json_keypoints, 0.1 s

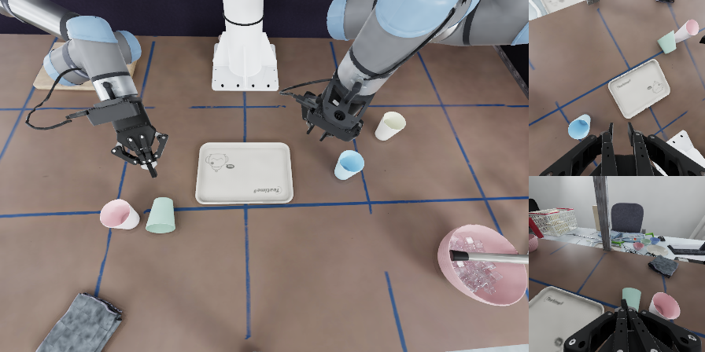R 553 -230 177, 70 21 -69, 29 -96 0, 0. L 499 169 254, -8 -12 -99, -50 -85 14, 32. Camera 807 3 704, -40 7 -91, 6 100 5
{"right": {"points": [469.3, -256.2, 259.5, 549.8, -220.8, 177.2, 555.7, -240.0, 177.2]}, "left": {"points": [508.5, 183.0, 372.6, 485.9, 146.4, 257.6, 512.1, 190.8, 250.1]}}

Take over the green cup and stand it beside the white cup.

{"right": {"points": [490.9, -241.4, 268.2, 557.3, -196.4, 174.1, 571.8, -255.0, 175.6]}, "left": {"points": [508.5, 183.3, 372.7, 486.2, 146.9, 257.6, 512.1, 190.7, 250.2]}}
